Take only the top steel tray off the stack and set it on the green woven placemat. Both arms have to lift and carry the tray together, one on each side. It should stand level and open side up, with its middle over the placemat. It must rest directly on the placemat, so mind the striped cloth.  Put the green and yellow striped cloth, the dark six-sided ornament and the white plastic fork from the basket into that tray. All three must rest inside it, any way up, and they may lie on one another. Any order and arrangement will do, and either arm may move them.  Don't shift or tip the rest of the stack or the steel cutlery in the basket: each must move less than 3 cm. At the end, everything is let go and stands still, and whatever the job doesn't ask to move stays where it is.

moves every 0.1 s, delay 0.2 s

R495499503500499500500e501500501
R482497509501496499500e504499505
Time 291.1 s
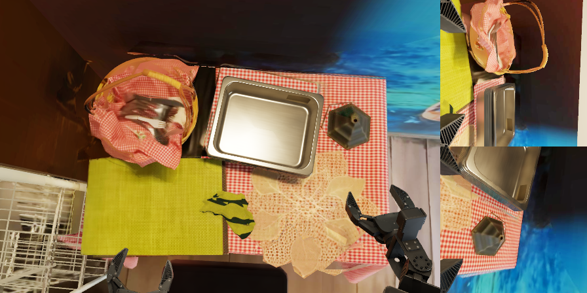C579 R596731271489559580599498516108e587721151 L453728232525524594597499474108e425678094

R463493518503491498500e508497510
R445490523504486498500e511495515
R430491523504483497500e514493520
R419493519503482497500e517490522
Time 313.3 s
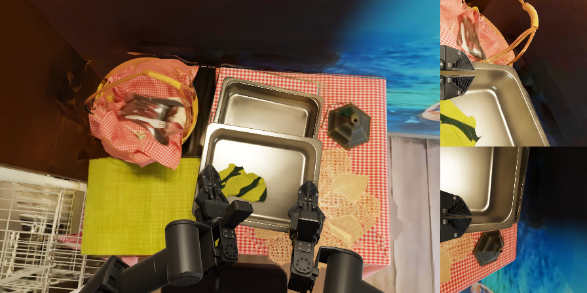C579 R555731268521554581598484486003e612699173 L485732278485545588586550489008e430721189

R473506491500493500497 L473507474499493500493
R473506491499493500497 L473507474499493500493
R472506491499493501497 L473507474499494500493
R472505492500493501497e487514498 L472506475499494500493
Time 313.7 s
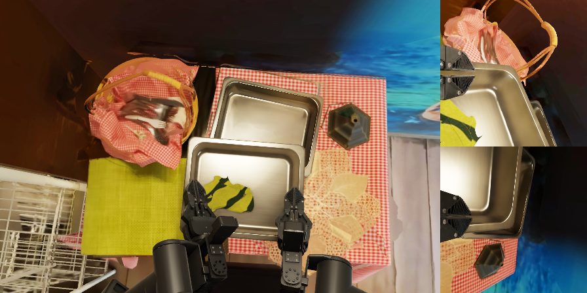C579 R545733265513555583599484495003e609702173 L475733268477546586586550497008e429725174

R471505492500493500497e485515498 L472506474499493500493e498502462
R470505491499493501497 L472506473499493500493e499501460
R470505491499493501497 L473507472498493500493
R470506491500494500497 L472507474498494500493
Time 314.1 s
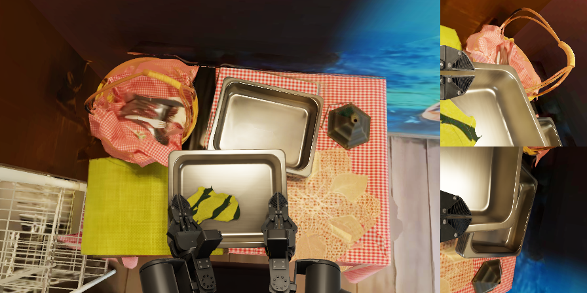C579 R535734263506555584599484503003e605706174 L465734259470545584586550504008e427726162

R469506492500494500497 L472508475499494500493
R467510492500494500497 L471511478499495501493e485489463
R467513493500494500497e477518496 L470514480499496501493e486487461
R466518493499496501497e473520493 L469519482498497500493
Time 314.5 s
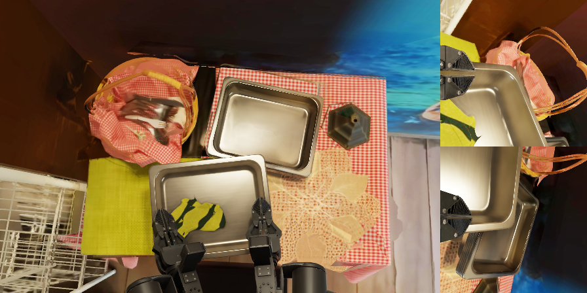C579 R521736260498553584598484512003e597711175 L452737250462545581586550513008e420722148

R468522493498498501497 L470522486498498501493
R468524494 L470523491
R469525495 L470525493e476479478
R469526495e471516489 L470526494e480479479
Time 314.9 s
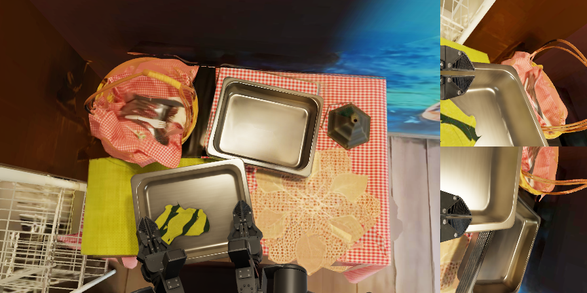C579 R511742258496554584598484515003e589717174 L442743246459545579585550516008e412716139

R470527494e471515487 L471528493
R475528494499500501497 L475528495
R479525495 L480525495
R483521496 L484521496499500501493
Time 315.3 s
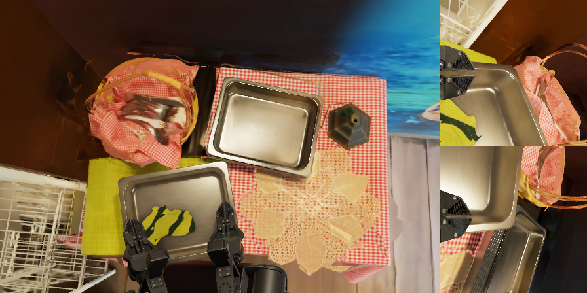C579 R500752258495554584598485515003e579721172 L431752245459545579585550515008e405709133

R488518496 L489519497
R493516497 L493517497
R495514497 L495515497
R496511497e494503492 L496512498
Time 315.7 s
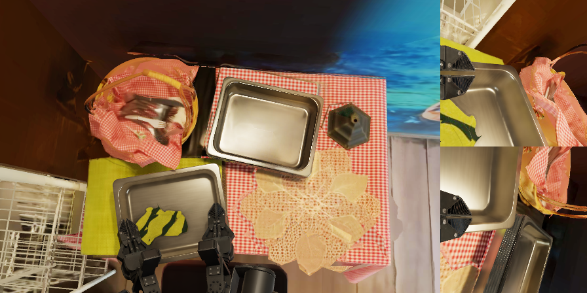C579 R495759257495554584598485516003e575723171 L426759245459545579585550516008e402707132

R496510497e495503493 L497511498
R497510497 L497510498
R497509498 L497510498
R497508498 L497509498
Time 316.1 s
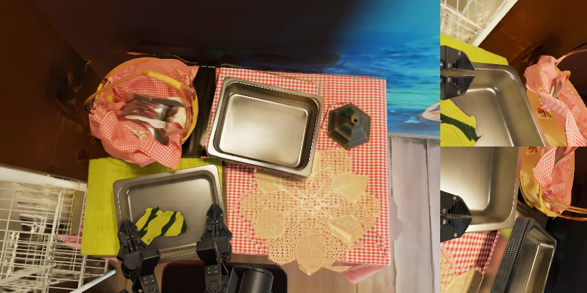C579 R494762257495554584598485516003e574724170 L425763244459545579585550516008e402707132

R497507498 L498508498
R498505498500500500537 L498505498500501500533
R499505497500500500537 L499503498500501500533
R499505496499500500530 L499505497498500501527
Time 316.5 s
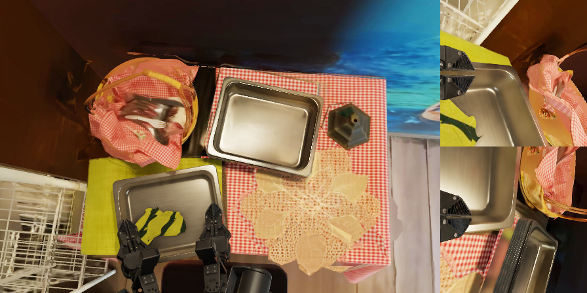C579 R493763257495553585598485515018e573724169 L425764245459544580585550516021e402707132

R499505496499500499512 L499505497498500501511
R500505497 L500504498
R500505497 L501504498
R500504497 L501503498
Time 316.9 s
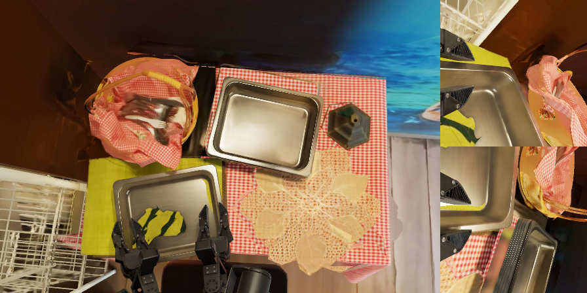C579 R493764257495553585598485515038e573724169 L424764245458544579585551516039e402706132

R500502498 L500502499
hold
hold
hold
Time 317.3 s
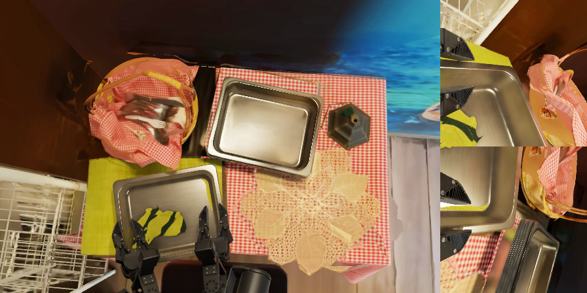C579 R493764257495554584598485515038e573724169 L424765244459545579585551516040e402707132

hold
R500496500 L501496501
R501491500 L502493502
R511475504499501502500 L509475515501501498500
R522462509498502502500 L515461526501503496500
R531465515498503502500 L515459534504504494500
R533475516497503503500 L512469533504504493500
